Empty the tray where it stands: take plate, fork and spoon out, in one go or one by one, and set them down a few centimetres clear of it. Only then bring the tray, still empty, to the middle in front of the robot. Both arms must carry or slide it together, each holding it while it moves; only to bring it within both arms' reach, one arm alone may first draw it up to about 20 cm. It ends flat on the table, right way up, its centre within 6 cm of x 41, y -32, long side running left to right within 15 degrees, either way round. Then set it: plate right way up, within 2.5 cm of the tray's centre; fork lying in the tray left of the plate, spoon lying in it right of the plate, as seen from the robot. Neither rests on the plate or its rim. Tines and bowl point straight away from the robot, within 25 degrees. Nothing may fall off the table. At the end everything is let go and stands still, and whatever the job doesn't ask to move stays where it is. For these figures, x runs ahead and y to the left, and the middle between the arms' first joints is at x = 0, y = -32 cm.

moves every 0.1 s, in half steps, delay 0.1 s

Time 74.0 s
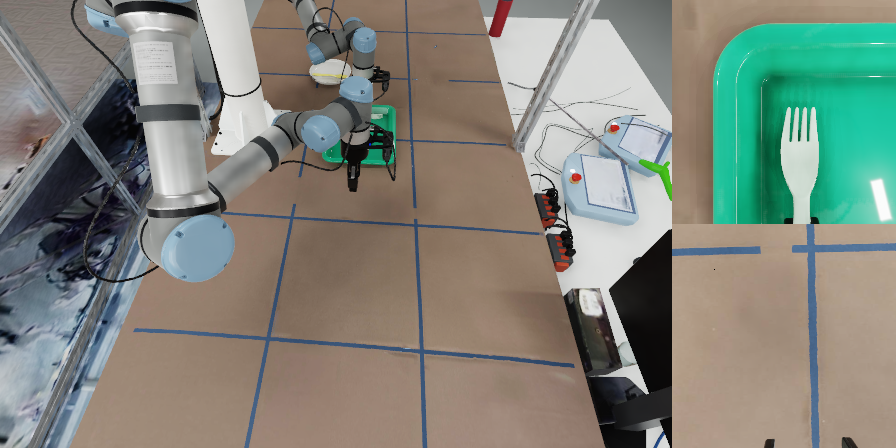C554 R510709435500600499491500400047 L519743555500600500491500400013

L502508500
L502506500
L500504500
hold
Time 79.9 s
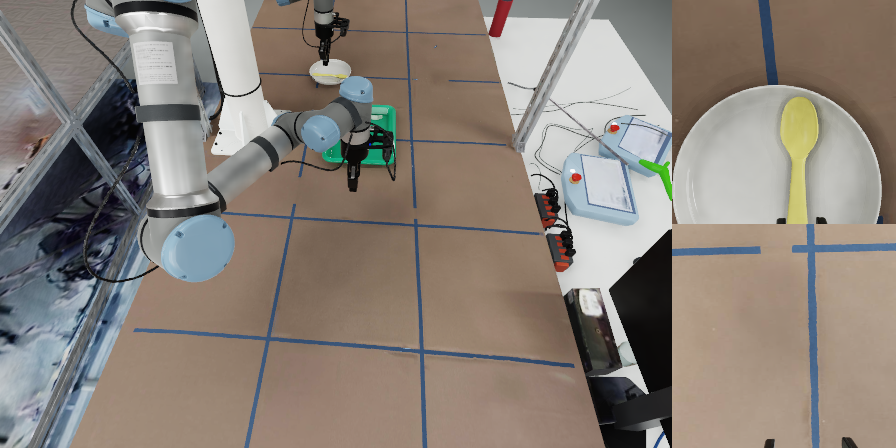C554 R510709435500600499491500400047 L483730627500600500480500402023

L502532498500502500507
L502536498500502500507
L502536500
L502534500
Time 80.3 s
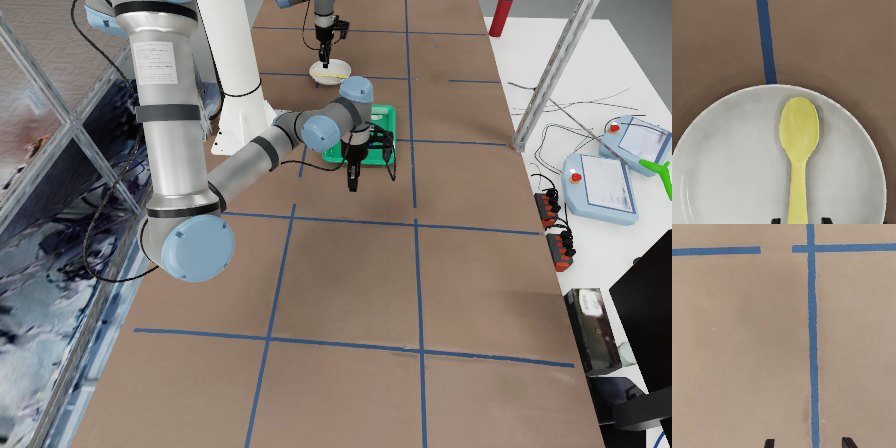C554 R510709435500600499491500400047 L483733627500600500480500402030

L502528500
L502526500
L502524500
L502524500
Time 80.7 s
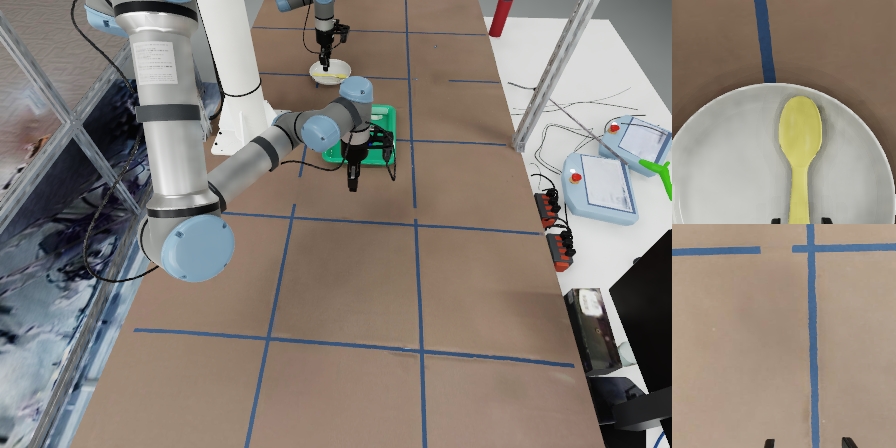C554 R510709435500600499491500400047 L484736627500600500479500402030

L502522500
L502520498
L500518498
L500516498
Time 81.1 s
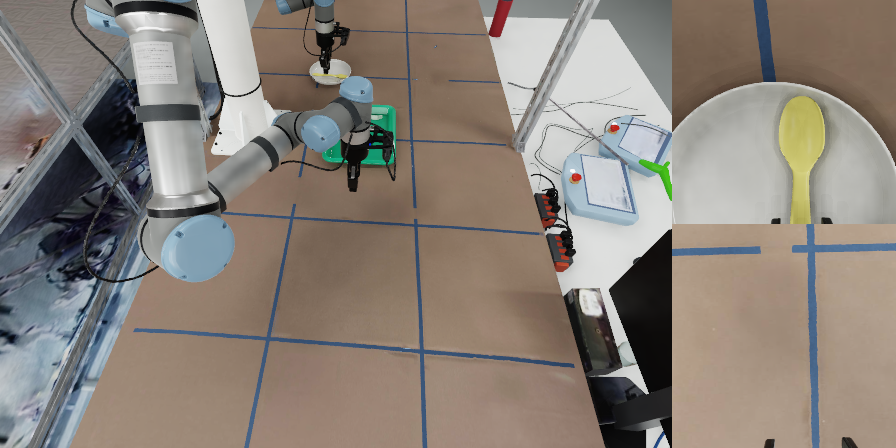C554 R510709435500600499491500400047 L484739627500600500479500402030

L500516500
L500514500
L502512500500502500500
L502512500
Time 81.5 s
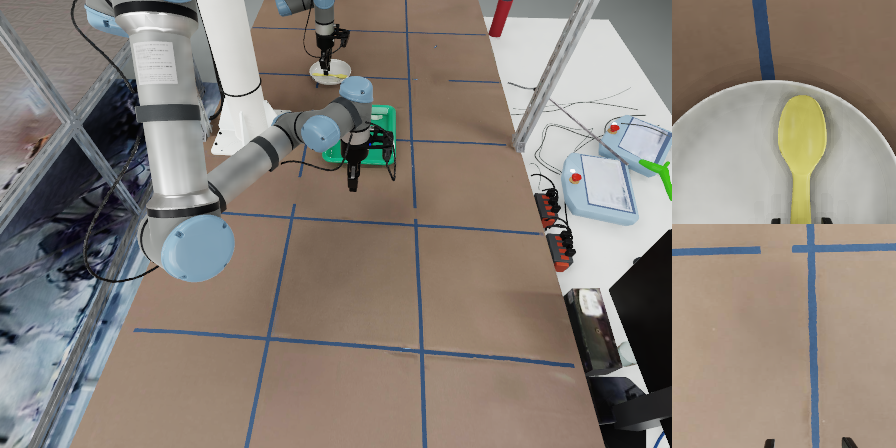C554 R510709435500600499491500400047 L484741627500600500479500402030

L502510500
L500510500
L500510498
L500510498
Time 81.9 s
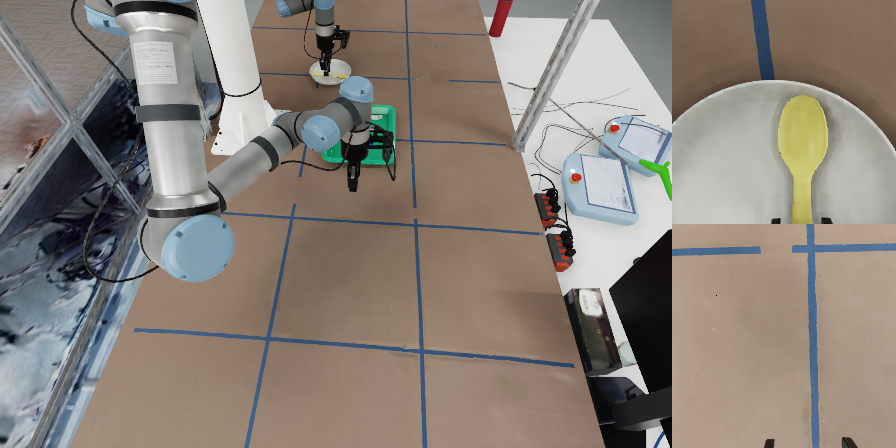C554 R510709435500600500491500400047 L484742627500600500479500402030

L500510498
L502510500
L502510500
L502510500
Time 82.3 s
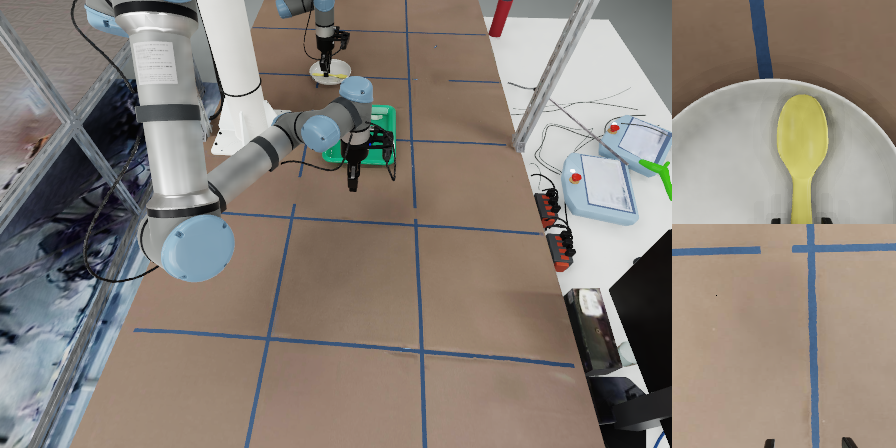C554 R510709435500600500491500400047 L484743627500600500479500402030

L500510500
L500508500
L500506500
L500504498
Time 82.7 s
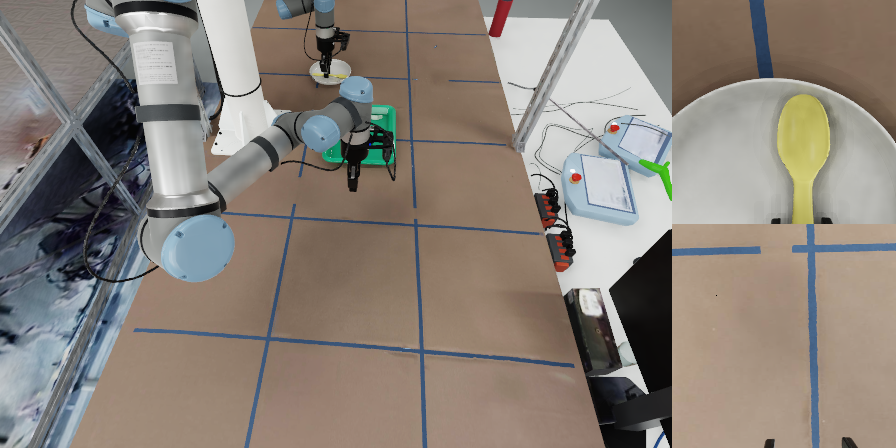C554 R510709435500600500491500400047 L484744627500600500478500402030

L500502498
hold
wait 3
L500498502500500500470
L500498502500500500470
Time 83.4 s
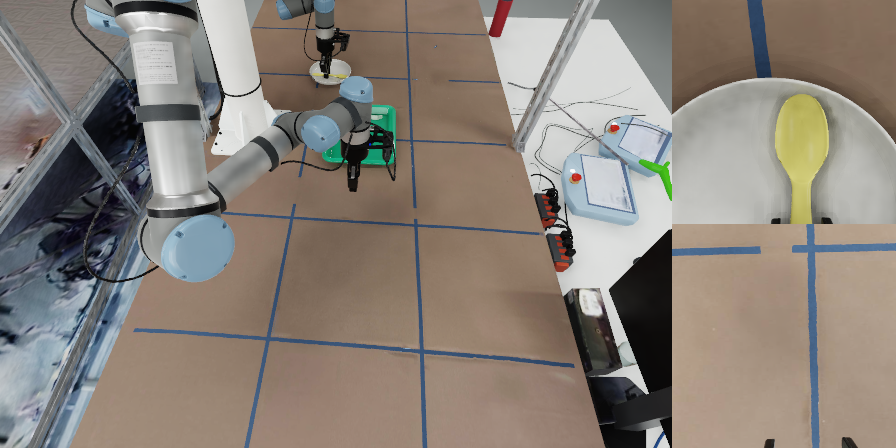C554 R510709435500600500491500400047 L484744626500600500478500402030

L500498502500500500470
hold
L500486502500500500479
L500474500500500500484
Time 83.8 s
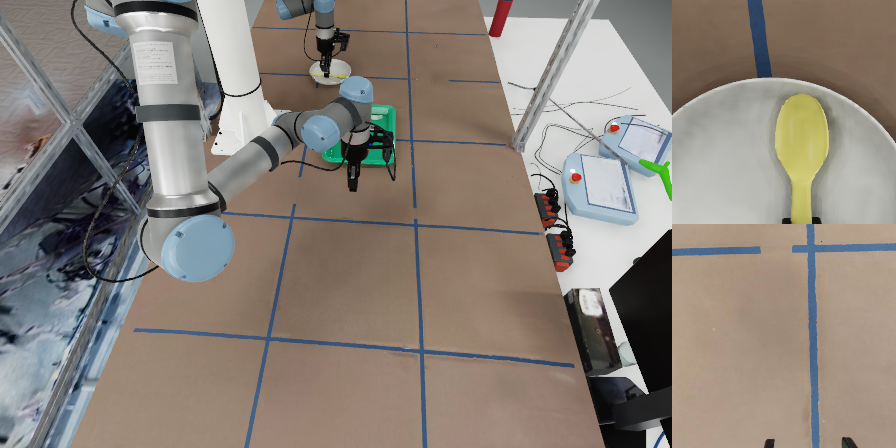C554 R510709435500600500491500400047 L484744626500600500478500402016

L502462500500500500484
L502456500500500500484
L502452500
L500450500
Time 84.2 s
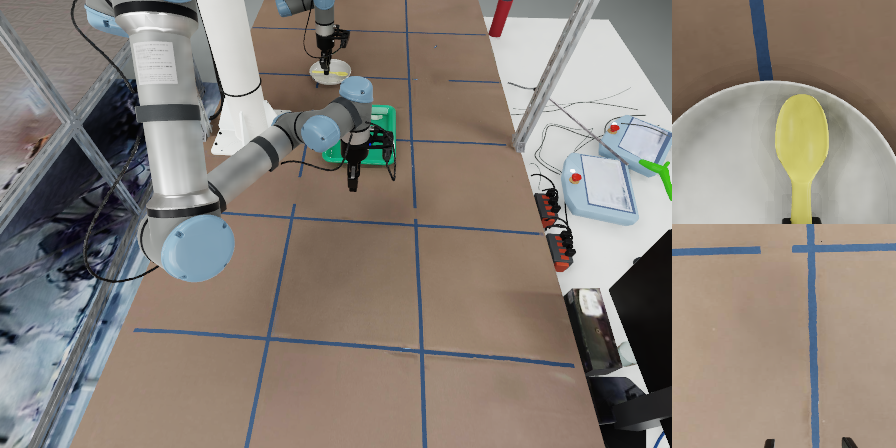C554 R510709435500600500491500400047 L484740626500600500478500402016

L500450500
L500458500
L500470500
L500482500
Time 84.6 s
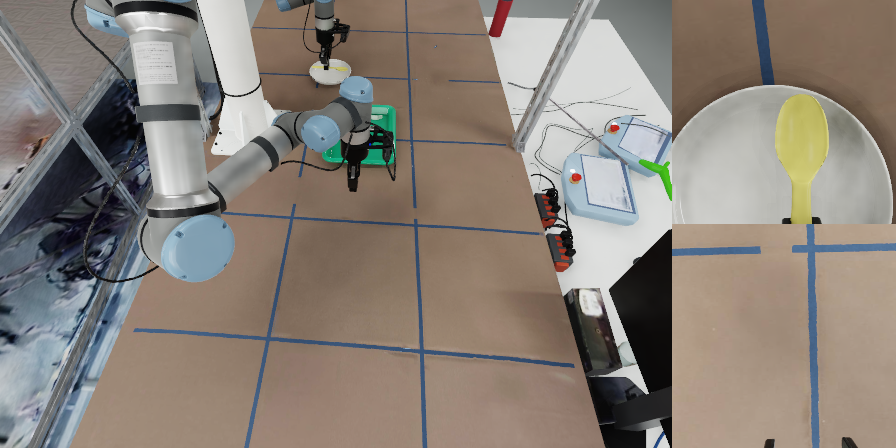C554 R510709435500600500491500400047 L484734626500600500478500402016

L500490500
L502494500
L502498500
hold
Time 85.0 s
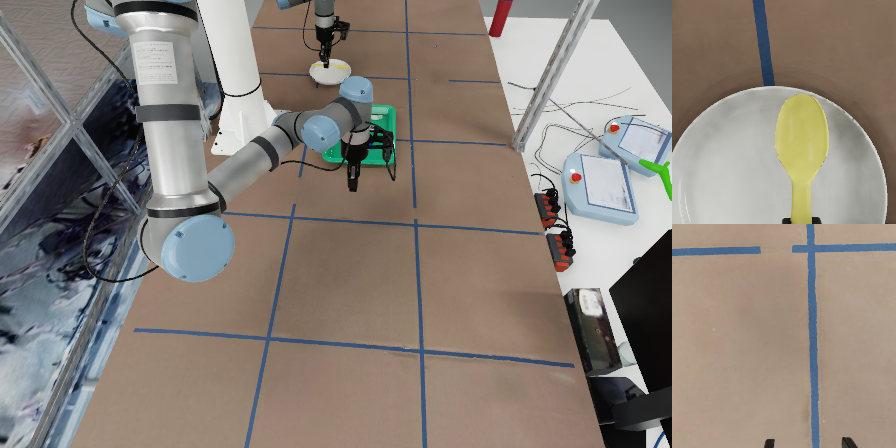C554 R510709435500600500491500400047 L484733626500600500478500402016

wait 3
L502504488
L512510450
L527514396500498500490
L542512336500496500490
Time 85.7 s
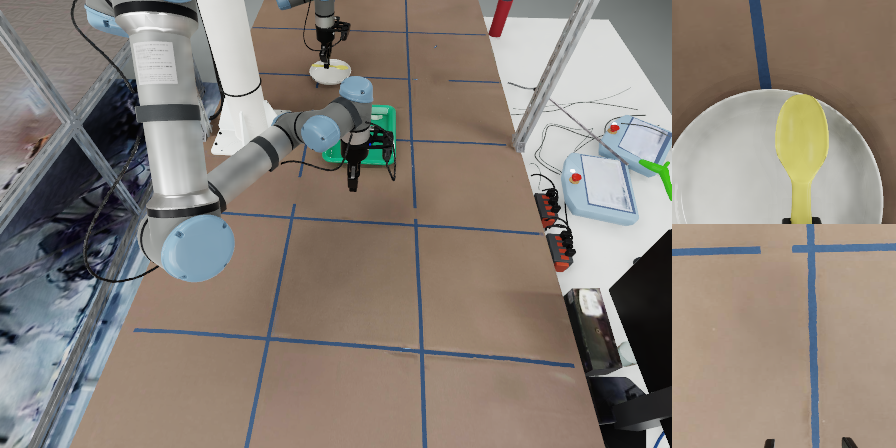C554 R510709435500600500491500400047 L485733623500600500479500402016

L555502279500494500490
L562482236500492500490
L550480286500492500490
L549458278500492500490
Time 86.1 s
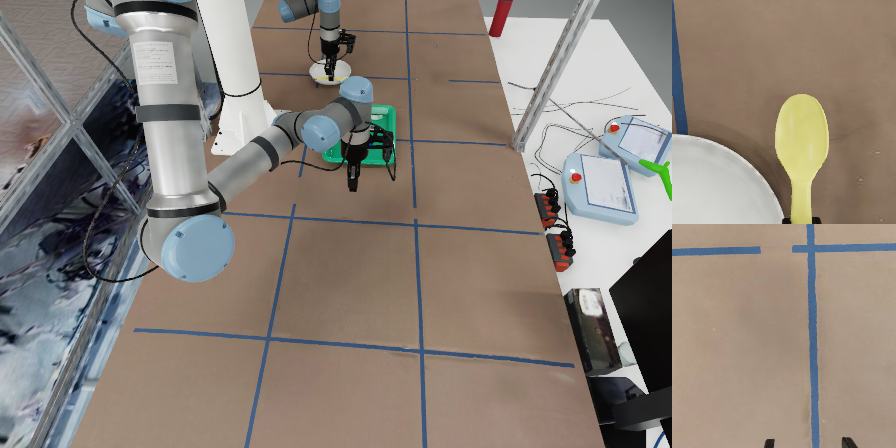C554 R510709435500600500491500400047 L490734601500600500480500402016

L544442285500492500490
L539432296500494500490
L531438331
L522452382
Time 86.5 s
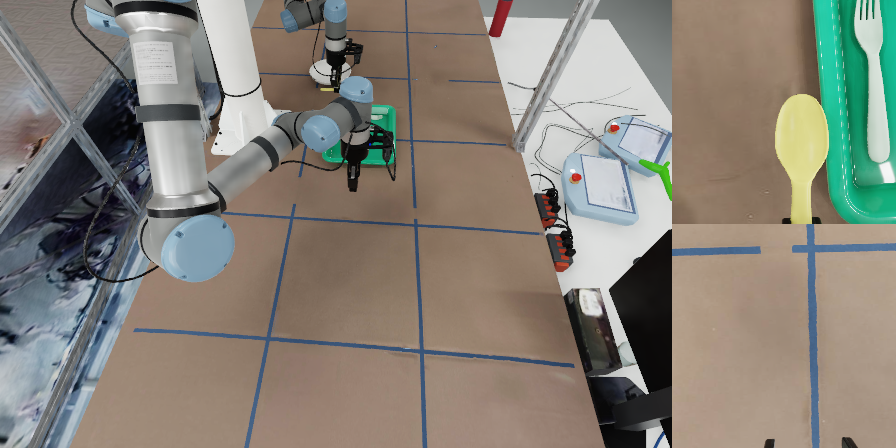C554 R510709435500600500491500400047 L496727572500600500484500401016

L511470430
L505484463
L502492484
L501498494
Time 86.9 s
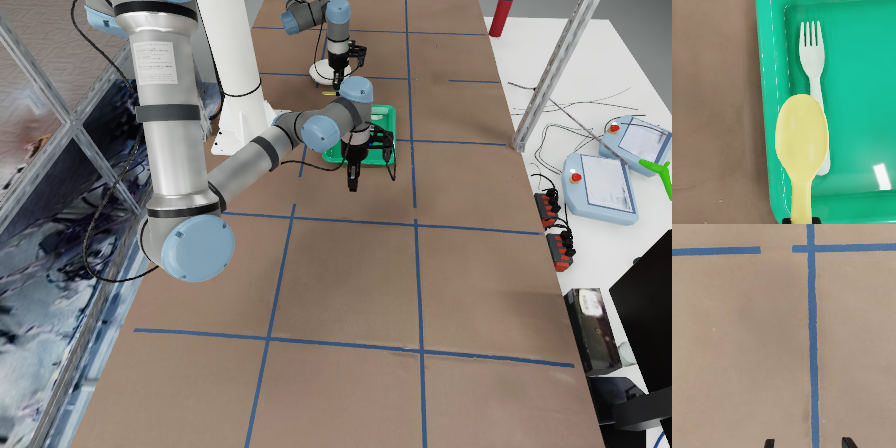C554 R510709435500600500491500400047 L498724564500600500484500401016

hold
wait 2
L503504490500498500490
L511516462
L523532423500496500490
